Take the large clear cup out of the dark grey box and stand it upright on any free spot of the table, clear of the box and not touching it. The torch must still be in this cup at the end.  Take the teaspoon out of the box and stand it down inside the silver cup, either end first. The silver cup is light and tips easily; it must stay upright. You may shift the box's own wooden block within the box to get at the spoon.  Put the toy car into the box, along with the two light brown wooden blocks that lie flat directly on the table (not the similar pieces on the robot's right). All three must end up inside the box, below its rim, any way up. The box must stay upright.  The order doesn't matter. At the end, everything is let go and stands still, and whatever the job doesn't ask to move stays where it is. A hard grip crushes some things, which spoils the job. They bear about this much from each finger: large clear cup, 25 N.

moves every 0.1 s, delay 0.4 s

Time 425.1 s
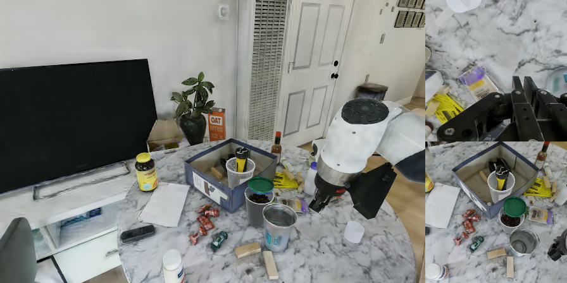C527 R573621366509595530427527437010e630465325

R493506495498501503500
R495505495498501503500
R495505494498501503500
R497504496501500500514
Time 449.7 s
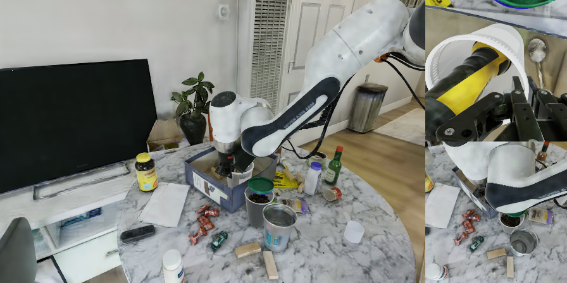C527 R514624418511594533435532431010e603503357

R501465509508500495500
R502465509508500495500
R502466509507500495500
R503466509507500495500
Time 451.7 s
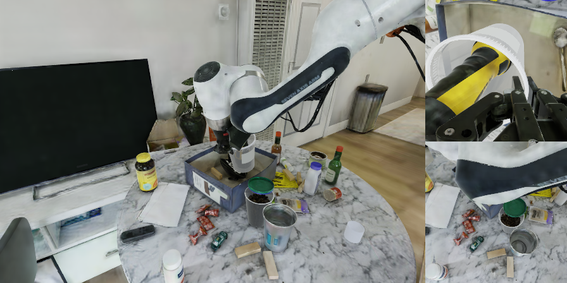C527 R515596419524585547440551438010e602494348

R503482510505500496500
R502483509505500496500
R501483509505500496500
R500485507505499497500
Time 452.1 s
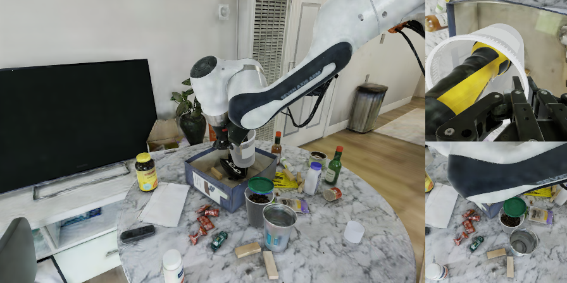C527 R515593419525584548440552439010e602493347

R499489504503499498500
R500495502
hold
R501502501
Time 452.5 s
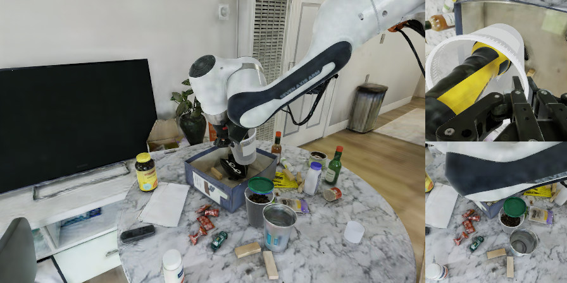C527 R515591421527582551442556441010e602493346

R501502501
R500502500
R500502499
R500502499
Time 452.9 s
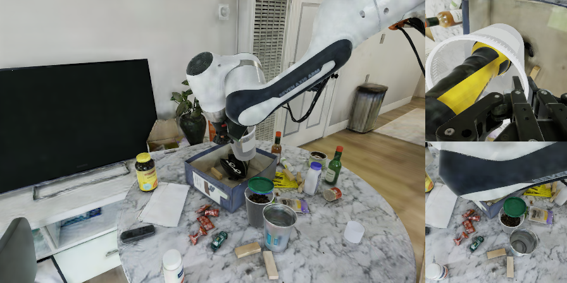C527 R515589422528581552443558442010e601493345

R500502499
R500502499
R500502499
R500502499
R508502497499499501500
R516502495499498501500
R523500494499497502500
R528497492499496502500
R531494491499496502500
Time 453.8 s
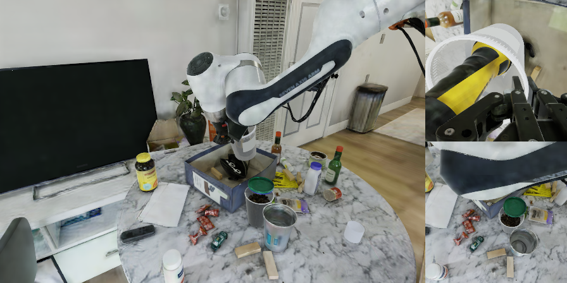C527 R516589422528581552443558441010e602492345

R532492489500495502500
R532492488500495503500
R533493488500495503500
R533493488499495503500
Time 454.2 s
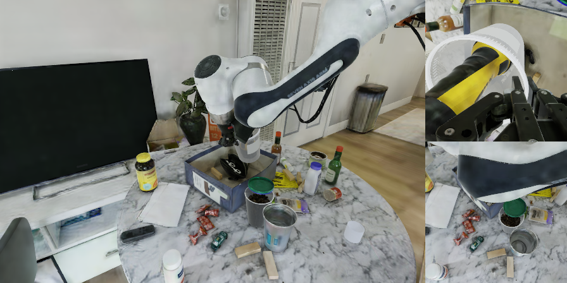C527 R522591421527581552445557439010e605488344

R533493488499495502500
R532493488500495502500
R532493488500495502500
R531493488500495503500
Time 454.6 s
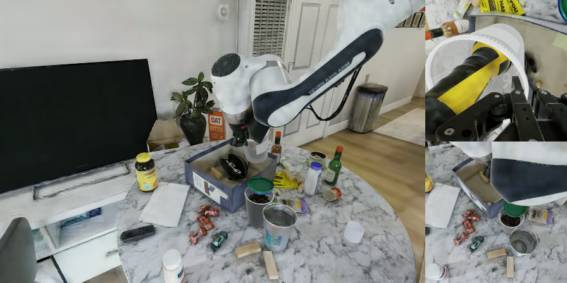C527 R531590419524582552447556436010e612481342

R531493488500495503500
R531492488500495503500
R531492488500495503500
R530493487500496503500
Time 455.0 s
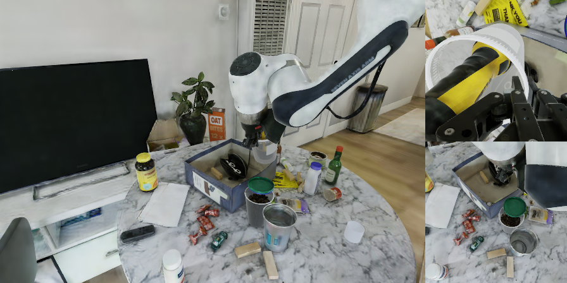C527 R538590417522582552449555434010e617476339

R530494486500496503500
R529495485500496503500
R528496484500496503500
R526496482500496503500
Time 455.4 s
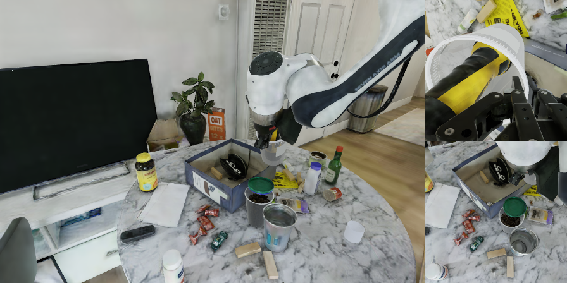C527 R547590414519583552451554432010e623471334

R525497481500497503500
R523498480500497503500
R521499479500498503500
R519500479500498504500
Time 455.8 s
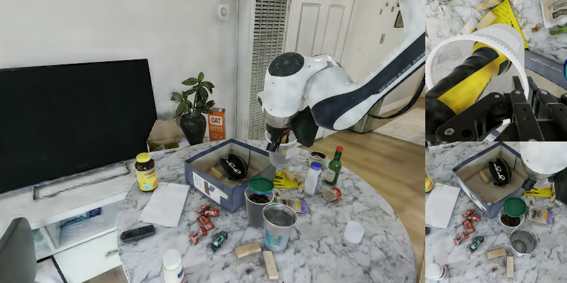C527 R554591410517584552453553430010e627468330

R517501478500499504500
R515502477501500504500
R514502477501500505500
R511503476501501505500
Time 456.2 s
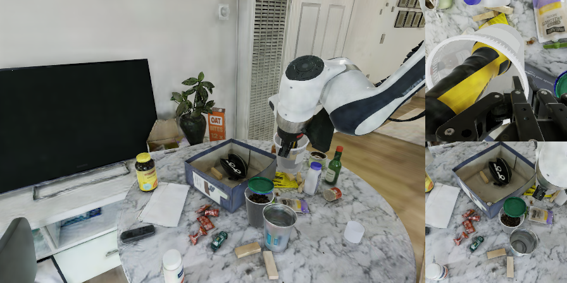C527 R560594404516584551455552427010e630466326

R509503474501501505500
R508503474501501505500
R506503473501501505500
R506503473501501504500
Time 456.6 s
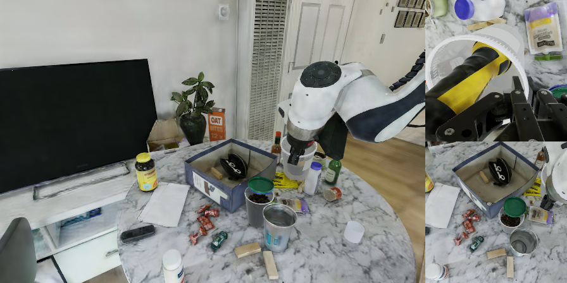C527 R565597398515585550456551426010e633464323

R506504473501502504500
R506504473501502504500
R505504474500502505500
R505504474500501505500
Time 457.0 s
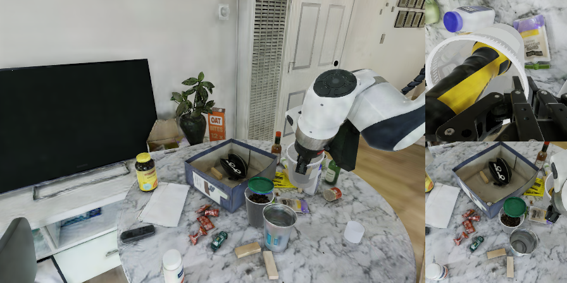C527 R568600391514586550456550426010e634463320

R506503474501501505500
R506503474501501505500
R506504474501502505500
R505505475500502505500
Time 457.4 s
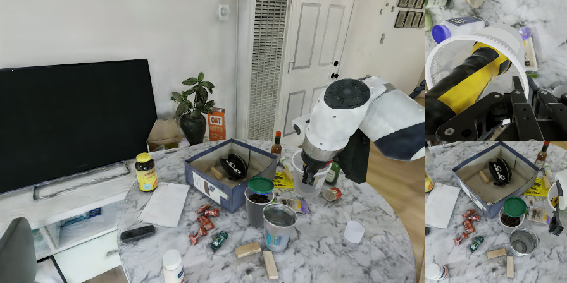C527 R570604383514586548456549425010e634463319

R504505476500502505500
R502507478499501506500
R501508480498501506500
R500509482497502507500
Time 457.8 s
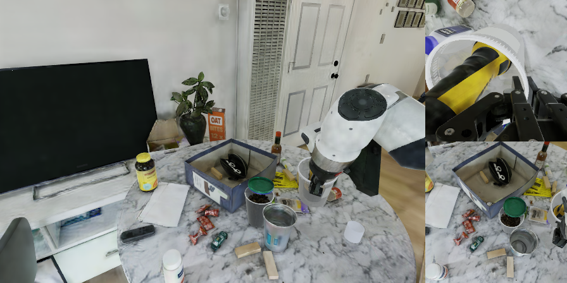C527 R573608375513587548455548425010e635463317

R499510483497502507500
R498512485496502507500
R497514487495502507500
R497516489494503507500
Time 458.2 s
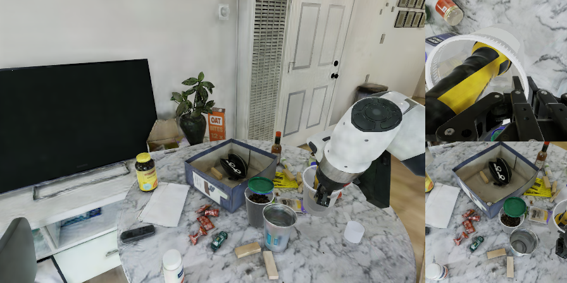C527 R575611370511588546455546423010e634463317

R496518491493503507500
R496518492493503507500
R495518493493503506500
R495513495495503505500
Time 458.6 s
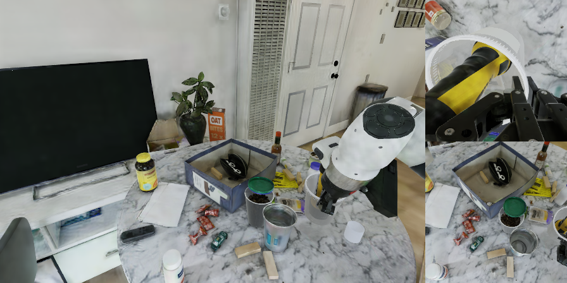C527 R575615366508590543454541422010e634463318

R493511495495503505500
R491510496495503506500
R490509497495503506500
R491507499496503506500
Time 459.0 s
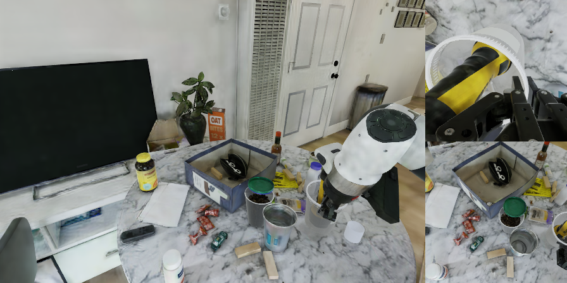C527 R576620364506592538452536420010e632464322

R491508500496503505500
R491509500496503506500
R491509500496503506500
R491507500496503505500
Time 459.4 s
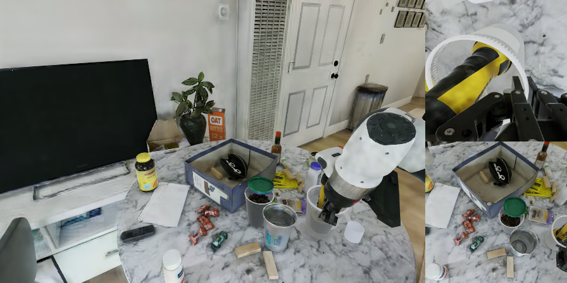C527 R576622363504593535452533419010e631465324

R492505500497503504500
R491502500497503504500
R491500500498503504500
R492500500498503504500
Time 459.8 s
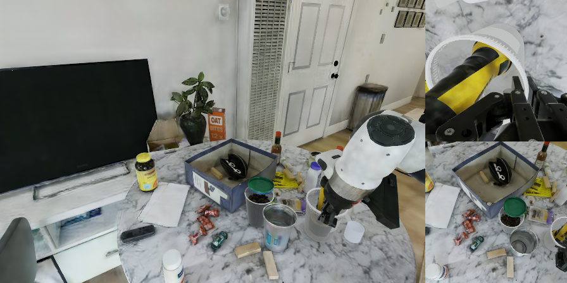C527 R576624363502594534451530418010e630466327

R492499500498503504500
R494500500498502503500
R496500500
R498501500
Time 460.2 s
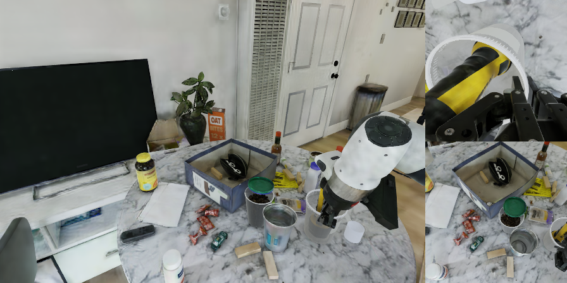C527 R575625363502594533451529418010e629466328

hold
hold
hold
hold
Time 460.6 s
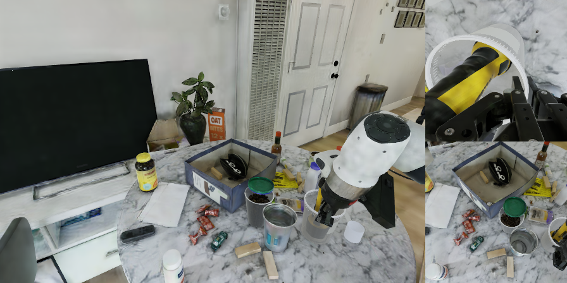C527 R574625363500595531448527419010e629467328

hold
R500499501503500499513
R501500501505500498513
R501500501504500498510
R502501499504500497500
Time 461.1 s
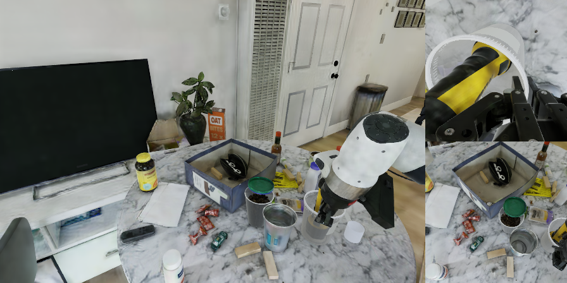C527 R574625363500595531448526419012e629467329

R502490494503500497500
R503479490502500497500
R502465484502501498500
R505453479502501498500
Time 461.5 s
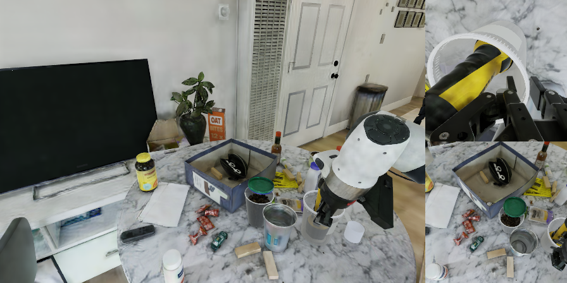C527 R573625363500594533448528419023e629467328

R495459465501511502500
R484470452500521505500
R473489442497530507529
R466505438495537509529
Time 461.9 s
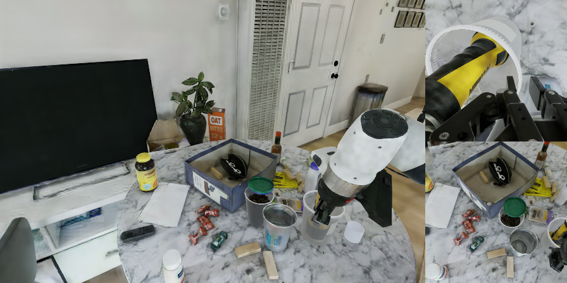C527 R570619361500595531446526420023e631465322

R460521444493542509526
R455533451491544509517
R454553471489543507508
R454569489489541505500
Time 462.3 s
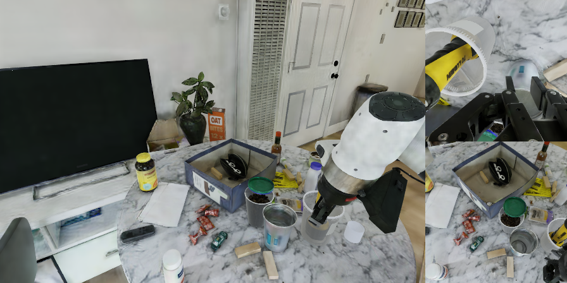C527 R561611346497595530426518435035e633462313

R464577510490533502500
R473580523492526500500
R482569524494517499500
R486556519496512500500
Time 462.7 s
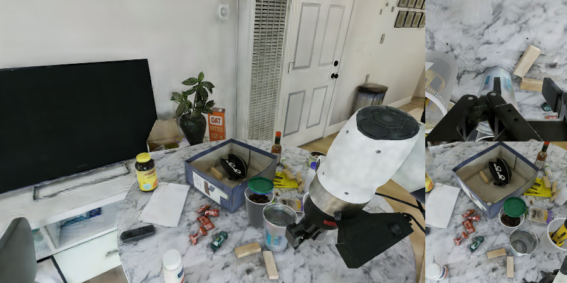C527 R547618335495597524405502470052e623467320

R491537508497507500500
R494521499499503500500
R497511494
R499506493
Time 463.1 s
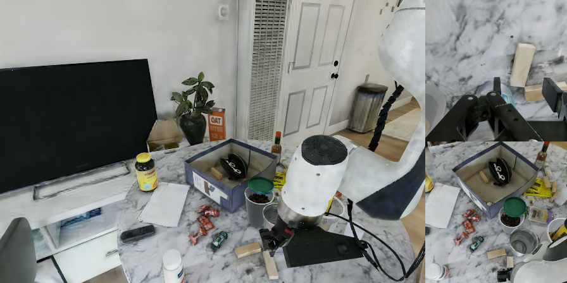C527 R541636344498598518400500492052e609479334

R501504493
R503505495
R503505496
R504504497
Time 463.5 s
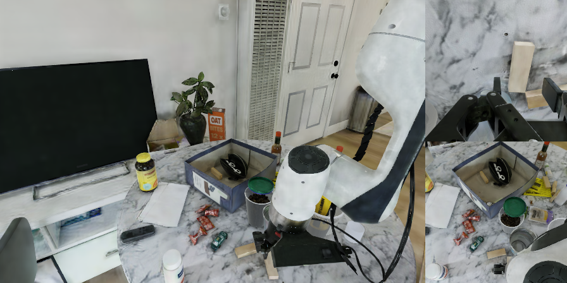C527 R538640345498598517400499495052e605484337

R503503498
R502502499
hold
hold
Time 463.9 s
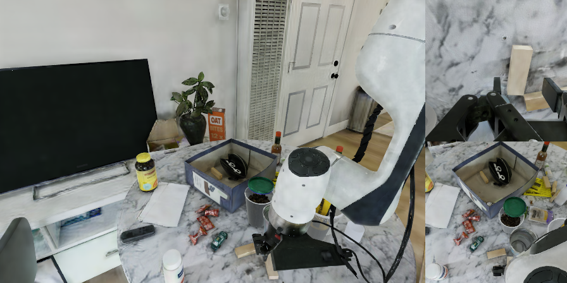C527 R539641344498598518400499494052e604484337

hold
hold
R497506500
R494513500
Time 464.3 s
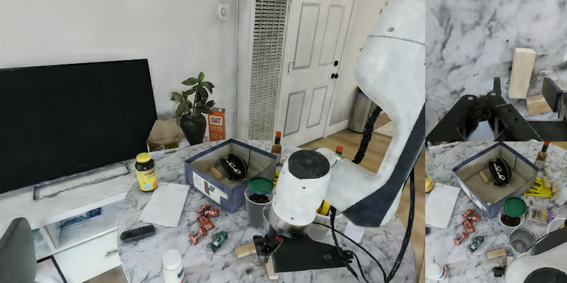C527 R539642344499598517400500495052e603485337

R493520500
R492525500
R493526500
R493524500
R494517500
R494510500
R494504500
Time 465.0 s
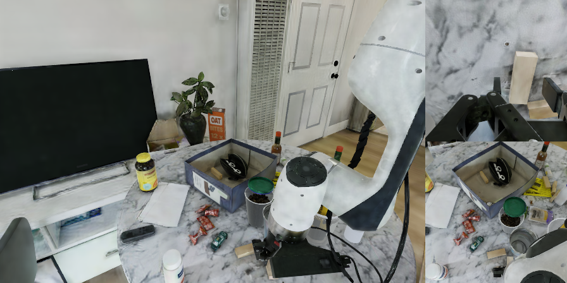C527 R539647344500598518400501495052e601488337

R495501500
R496500500
R497501500
hold
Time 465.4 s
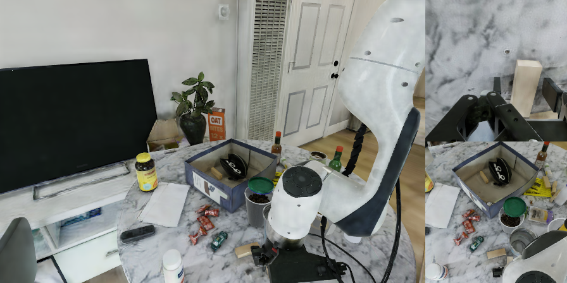C527 R538651344500598518400501495052e598491338

hold
hold
hold
hold
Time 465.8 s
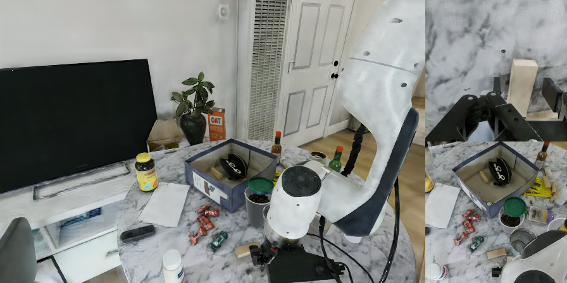C527 R537651344499598518400500495052e598491338

hold
hold
R500499500500500500460
R500499500500501500460
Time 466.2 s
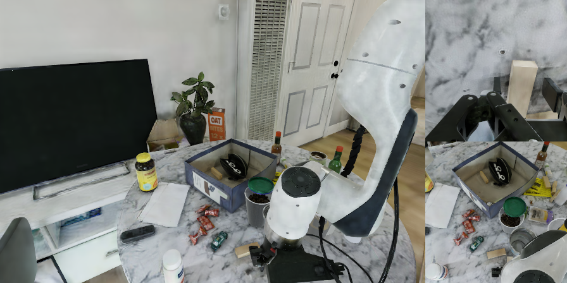C527 R537651344499598517400500495052e598492339

R500499500500500500460
R500499500500500500461
R500499500500500499471
R501499500500500499475
R499487494500500499475
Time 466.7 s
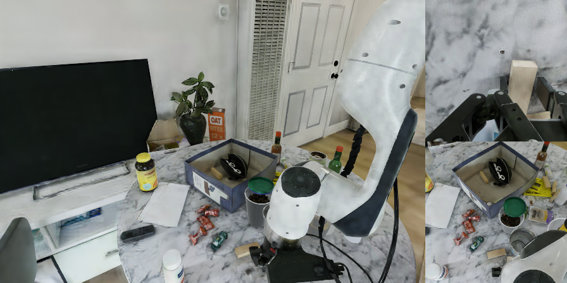C527 R537651344499598517400500495030e598492339

R498475489500500499475
R490454487499497499490
R486435488500494498490
R477424506500487496490
R471421523499480495490
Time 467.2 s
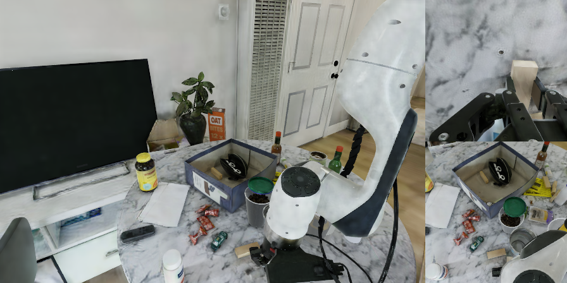C527 R535650342498599516400499495025e599489338

R467426540498475494490
R462433551497472494490
R468444562496471494490
R473452567495471495490
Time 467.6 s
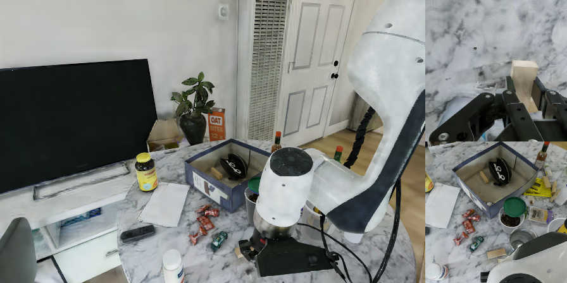C527 R526633341497599515401499486025e604484336

R487463575495472495490
R497473579494473495490
R508483582494476496490
R514490582493477496490
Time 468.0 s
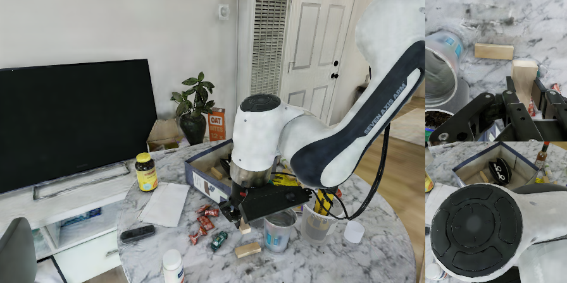C527 R514614359496599513408502460025e611480339

R518493582493478497490
R518493581493479497490
R517496580493479498490
R516500580493479498490
